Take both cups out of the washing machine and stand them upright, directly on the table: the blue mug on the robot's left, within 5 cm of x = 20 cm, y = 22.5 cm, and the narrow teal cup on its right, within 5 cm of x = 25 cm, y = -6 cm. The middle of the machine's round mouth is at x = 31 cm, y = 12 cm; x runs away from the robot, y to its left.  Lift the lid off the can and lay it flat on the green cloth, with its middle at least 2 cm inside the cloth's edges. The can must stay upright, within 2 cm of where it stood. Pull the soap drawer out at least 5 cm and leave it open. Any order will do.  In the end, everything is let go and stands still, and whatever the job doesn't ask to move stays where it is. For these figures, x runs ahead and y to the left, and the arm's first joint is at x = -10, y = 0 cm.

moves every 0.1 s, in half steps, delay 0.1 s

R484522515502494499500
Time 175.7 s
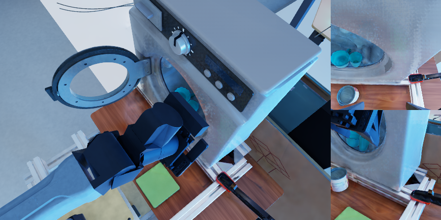C563 R512642297558569544561498421074

R471544529502486499500
R452574532499482503500
R455582518493486509500
R455588518493486509500
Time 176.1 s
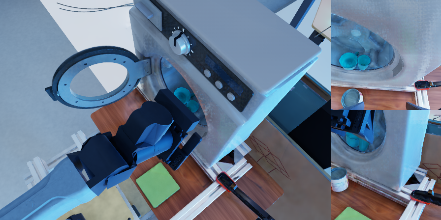C563 R509646302558565550567498426074

R454586525496484506500
R443596529494482507500
R455582516493486509500
R456582513493488509500
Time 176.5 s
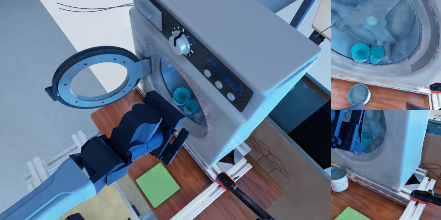C563 R504653308554563556573498431074

R454582520496486506500
R443594525494482507500
R452584510493486509500
R459578506493490509500
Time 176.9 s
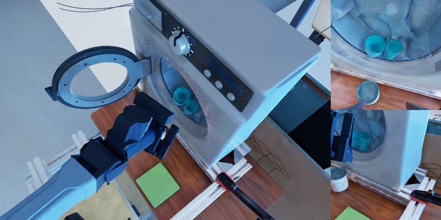C563 R498661313550561561579499438074

R464572506492490507500
R462574507490490508500
R466574501488492509500
R471572497489494511500
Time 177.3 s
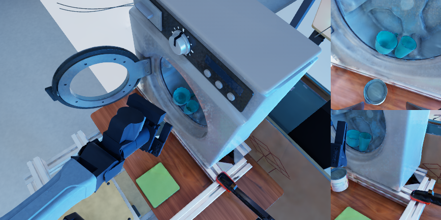C563 R494665317547559565582499443074

R472570494489496511500
R474566493489496511500
R474566493488496509500
R475564493488496509500
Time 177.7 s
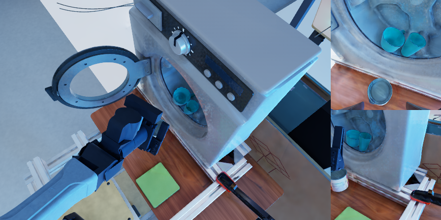C563 R492668319545559567583499445074

R475566491487496510500
R478562487487496510500
R481556484487498510500
R483552483488498509500
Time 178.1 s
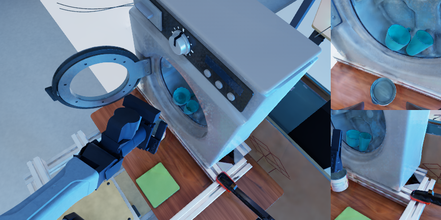C563 R491671320544559568584499446074

R483550485488498509500
R483550483488500509500
R484550483488500509500
R488540486490500506500
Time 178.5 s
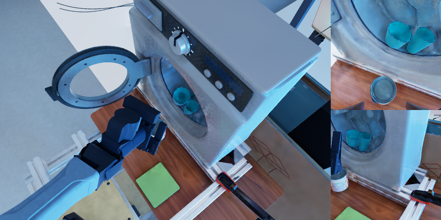C563 R490673319543561567585499447074

R493522492495500504500
R497508497
R497504499
hold
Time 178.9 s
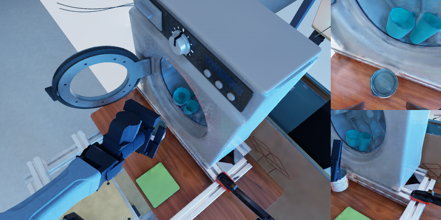C563 R489677318541564565585500447074

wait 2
R508520514
R514534524
R511542522
R510536520
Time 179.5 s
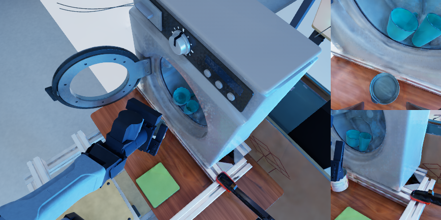C563 R491681321541564565585500447074

R513520523
R516512524
R516500524
R517486527
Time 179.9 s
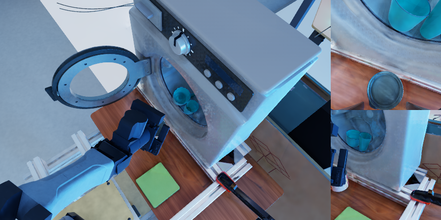C563 R491687323540566563585500447074

R521478530505500496500
R523472536507500495500
R526468539509500494500
R526470537509500494500
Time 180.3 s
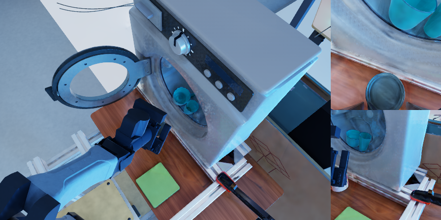C563 R493688324539567563585500447074

R522470532507500495500
R519472525507500495500
R516472524507500495500
R515472520507500495500
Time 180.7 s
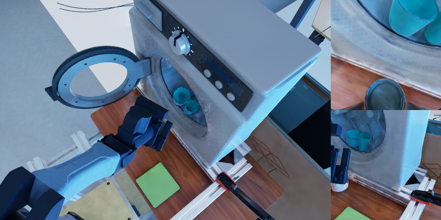C563 R493688326540567563585500447074

R515472520507500495500
R515472520507500495500
R513476516505500496500
R508488510
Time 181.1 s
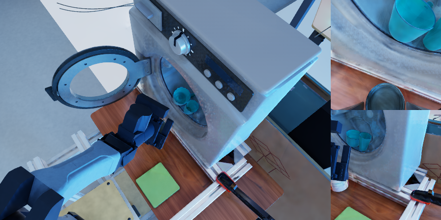C563 R495685328541565565585500447074

R503496503
hold
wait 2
R500502500500500500495
R500502500500500500495
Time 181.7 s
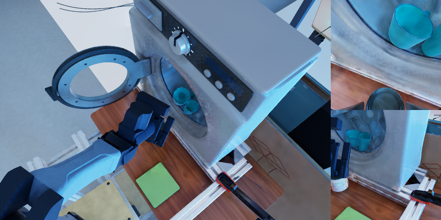C563 R495685329541564565585500447072

R500500500500500500493
R500500500500500500493
R500500500500500500495
R500500500500500500493
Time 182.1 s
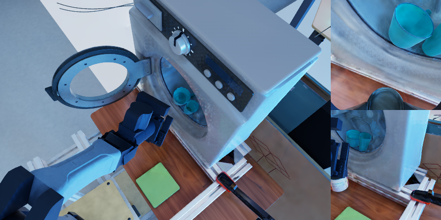C563 R495685329541564565585500447063

R500500500500500500495
R500500500500500500495
R500488500502500499507
R503476501504500499500
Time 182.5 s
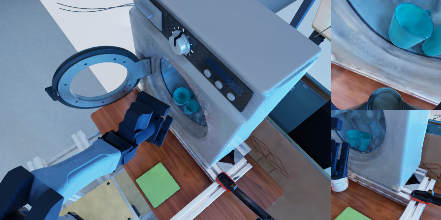C563 R495685329541564565585500447063

R503462501507500495500
R503448503510500494500
R504448473510500494500
R504456445510500494500
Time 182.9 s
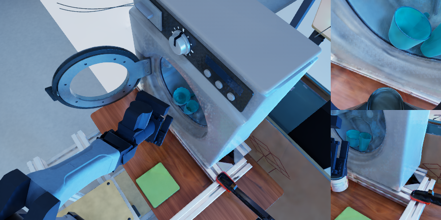C563 R495682328541564565585500447063

R501472418507500495500
R491500428
R484522427
R483528421496498501500
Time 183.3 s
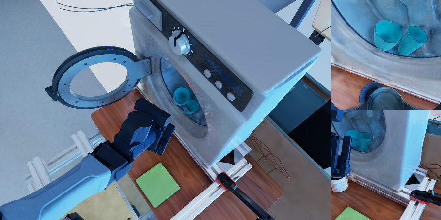C563 R497676319545559567583500445063

R485528403494502502500
R485522426
R488528432496502501500
R485538424497506503500
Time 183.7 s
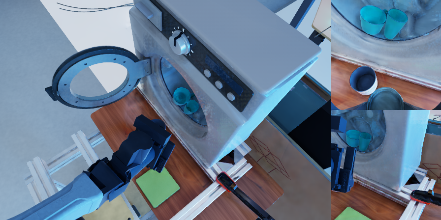C563 R497677307547560565581499442063

R482548408494510507500
R482540429495508504500
R484538439497506503500
R485540441497506503500
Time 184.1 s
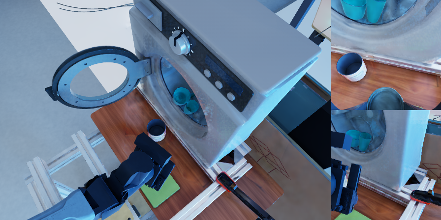C563 R497681296551562560577500436063

R485544437495506504500
R483542447495504504500
R483538457495502504500
R483538473
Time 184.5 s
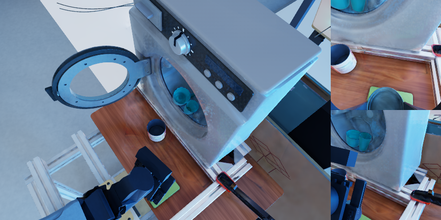C563 R498684287554562556573500431063

R482540481
R482542488
R483540490
R482542488498498505500
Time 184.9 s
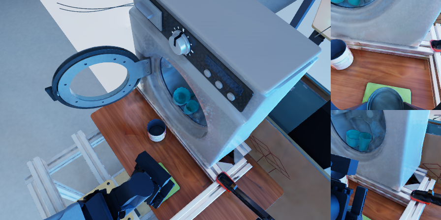C563 R498687286554562556572499431063

R482544488498498505500
R482540488498498505500
R482536488496498506500
R482528488
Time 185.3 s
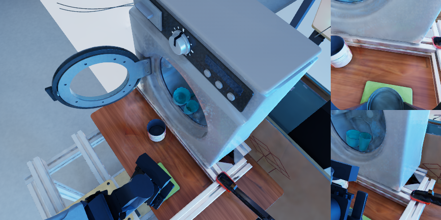C563 R497690285554563556573499431063

R485524489
R485522489
R485522489
R486518493
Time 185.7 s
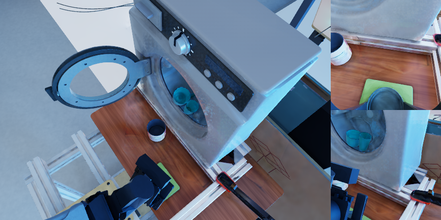C563 R496692284553564556573500431063

R492508497
hold
hold
hold
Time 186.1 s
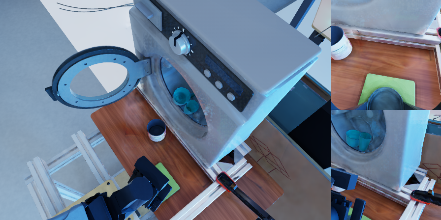C563 R495693284552565556573500432063

hold
hold
hold
R500500500502500499514
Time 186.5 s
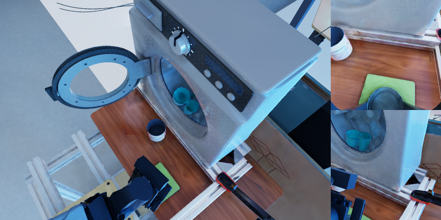C563 R495693284552565556573500432063

R500500500500500500511
R500500500500500500507
hold
hold
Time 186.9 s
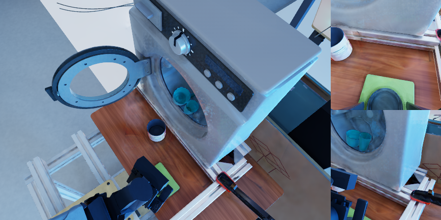C563 R495693284552564556573500432074

hold
hold
R500492500504500499500
R500482500507500495500
R500454515510504494500
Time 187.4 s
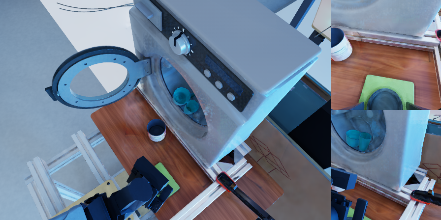C563 R496692284554562557573500432074

R496436527512508497500
R499430552516516498500
R514420572521524494500
R519424579525532497500
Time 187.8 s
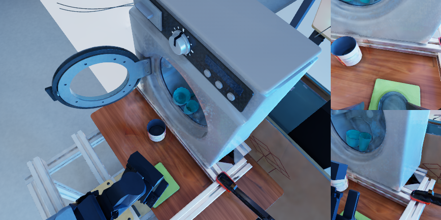C563 R492685291553559561574502433074

R521444552519532499500
R520448550518536501495
R519446559520536501495
R518434577525536497500
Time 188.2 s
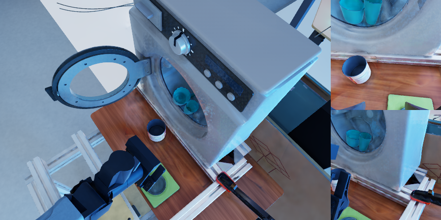C563 R492680301559555559567507426067

R520440556523532497500
R520442555523532497500
R518442562523532497500
R513434581525532497500
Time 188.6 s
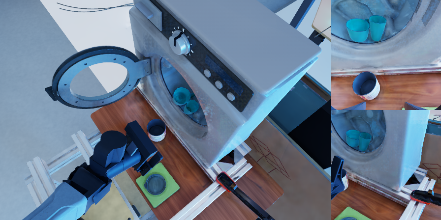C563 R493675309565551556559512420068

R514442561523528497500
R516442561525530497495
R515440565525530497495
R512436577526528496500
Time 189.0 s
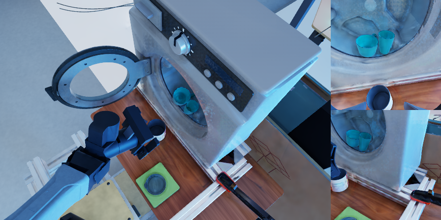C563 R493669319571546553551518416063

R512442562525524497500
R524452549520520496500
R532462541514516498500
R532466543512512497500
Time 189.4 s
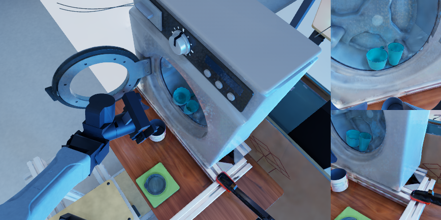C563 R494663328576541550545523414063

R529466540512510497500
R528470532510510498500
R526472526510510498500
R525472524510508498500
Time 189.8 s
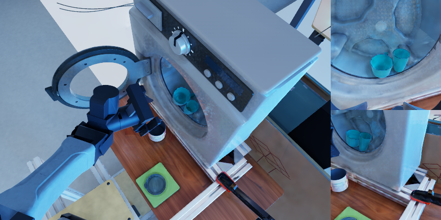C563 R497662332577540550543525413063

R525474524510508498500
R526474526510508498500
R521474526508506499500
R517476521508506499500
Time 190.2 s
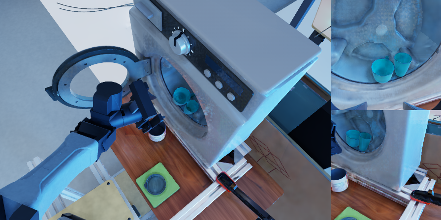C563 R499661334578539549542526413063

R514476518508506499500
R512482514508504499500
R512482514506504500500
R512482513506504500500
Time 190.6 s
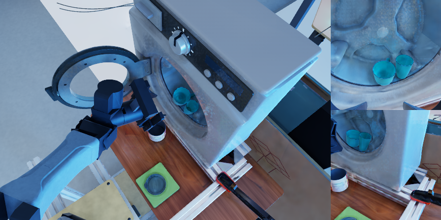C563 R500660335579538549541526413063

R510484513506504500500
R508486510504504500500
R506492504
R504496500
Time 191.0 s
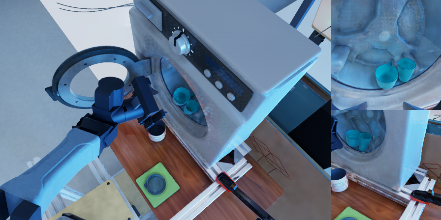C563 R501658337579537549541528413063

hold
hold
hold
hold
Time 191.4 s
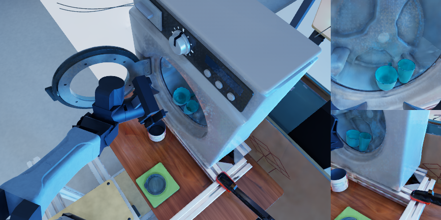C563 R501658337579537548540529413063

hold
R520508511
R539516523499500498500
R549520530
R541518531497494497500
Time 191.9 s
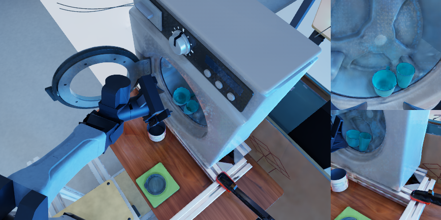C563 R507660339581537545536529411063

R526510526497492497500
R519506525497490497500
R516504524499492498500
R515504522499492498500
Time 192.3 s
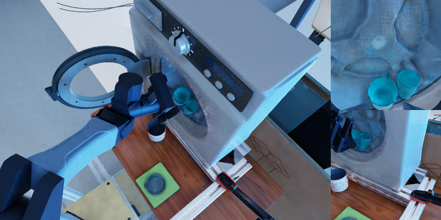C563 R512662341581537545537528411063

R509504516499492498500
R506504515499492498500
R509502516499492498500
R511504517499492498500
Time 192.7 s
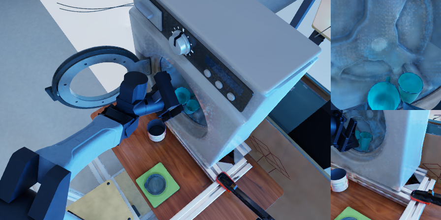C563 R514663343581536545537528411063

R510504515499492498500
R510504513497494499500
R504502509497494499500
R499500509499494498500
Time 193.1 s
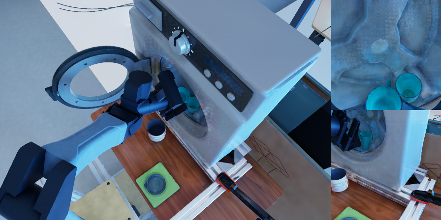C563 R517663344581536546537528412063

R496500506497494499500
R498502505497494499500
R496500506497494499500
R496502506497494499500
R498502505
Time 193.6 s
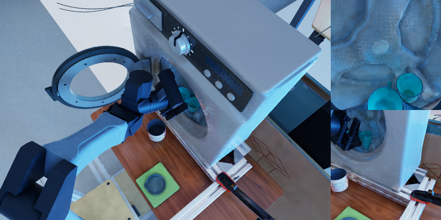C563 R517663345581536546538528412063

R498502505
R499500503
hold
hold
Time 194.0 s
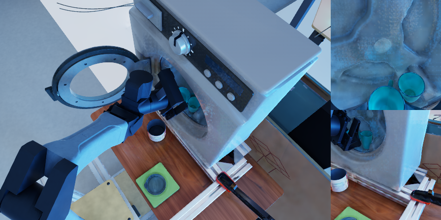C563 R516664345580537548540527412063

hold
hold
R500498500502500499493
R500498500500500500493
R499502498501500502485
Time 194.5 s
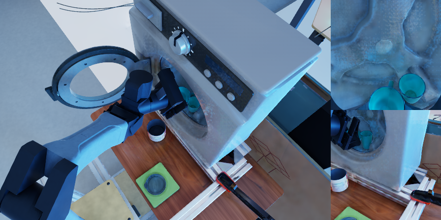C563 R516663346580536548540527413057

R499502498501500502485
R499502498500500500485
R499502498498500501485
R499502498498500501493
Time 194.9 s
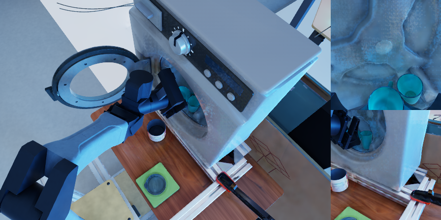C563 R517663346580536548540528413051

R499502498500502500493
R493494505500488500493
R489486511501476497490
R480478508503468497490
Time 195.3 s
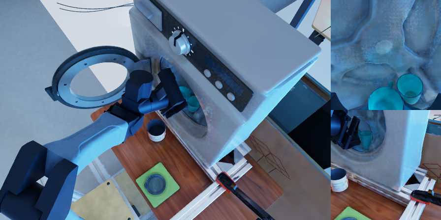C563 R517663346579536549541527413051

R468470506503464497490
R444470484500468496490
R427472463498474494490
R441484466498482494490
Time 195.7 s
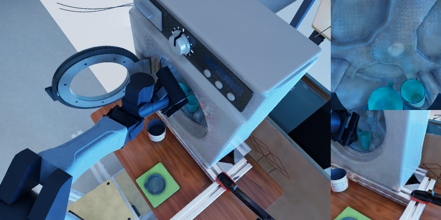C563 R513660346571535561554528421051

R438494463493480494490
R425508459488476492490
R411510450487470490490
R432504465492476490490
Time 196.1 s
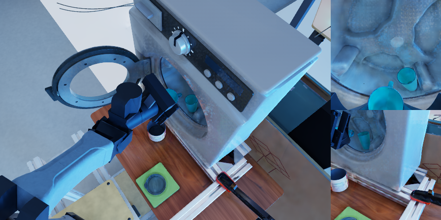C563 R504658339567535566561524425051

R433516473489472489490
R425536479485468489490
R423542479485468489490
R423544486488464486490
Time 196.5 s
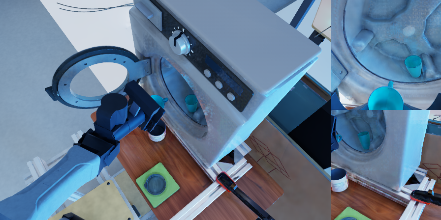C563 R494660335559536572572517433051

R423544492489462483490
R430544492487466484490
R430554492487466484490
R432558491491468482490
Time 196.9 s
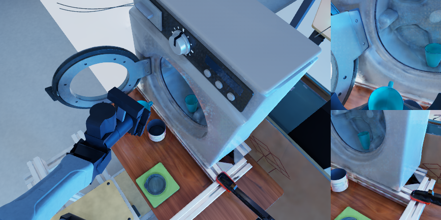C563 R483667335548537580583509445051

R434562490490468485490
R452578487487478490490
R471584488489486494490
R481586484488492496490
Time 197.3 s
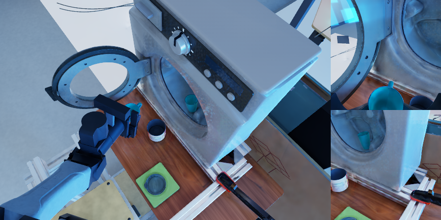C563 R475674336540534585590502457051

R482578481488492498490
R481562484491494499490
R483552485493494499490
R483544485494496500490
